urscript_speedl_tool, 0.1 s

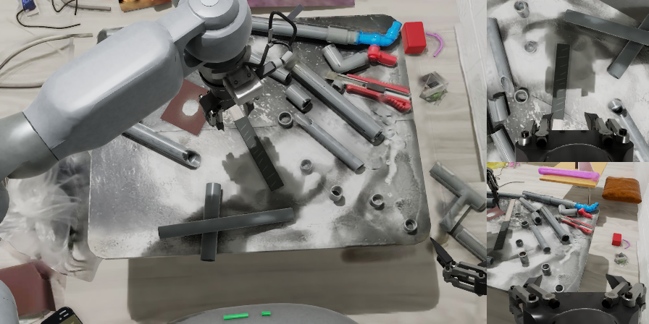R 333 861 184, -28 60 75, 94 1 34, 97. L -15 909 385, 8 100 -2, -84 5 -54, 47. Camera 986, 0 95 32, 100 0 0

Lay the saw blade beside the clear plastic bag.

speedl(in_tool([0.000, 0.000, 0.000, 0.00, 0.00, 0.00]), a=5) # right
rq_move(0) # right
speedl(in_tool([0.000, -0.052, 0.052, -0.02, -0.04, 0.19]), a=5) # left
rq_move(137) # left
